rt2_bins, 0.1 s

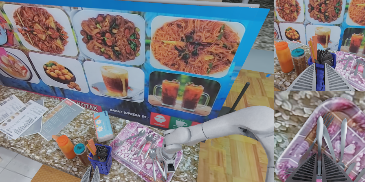R 443 -86 30, 18 1 -98, -6 100 0, 11. L 336 270 199, 93 3 -37, 4 -100 1, 21. Camera 20 46 1029, 71 1 -70, -1 -100 -3

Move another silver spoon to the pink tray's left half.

0 128 128 129 128 128 128 255 128 128 128 128 128 128 209
